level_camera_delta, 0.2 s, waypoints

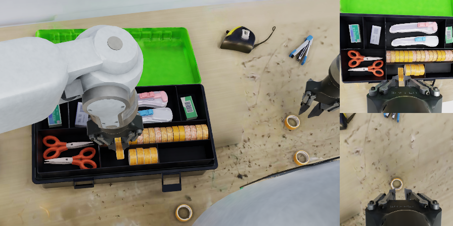R 457 866 428, 0 100 0, 97 0 -26, 21. L 27 780 288, 12 99 2, 98 -12 13, 13. Camera 932, 14 90 42, 99 -16 0

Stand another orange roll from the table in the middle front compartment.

R502501499500500500501 L500500500500500500487
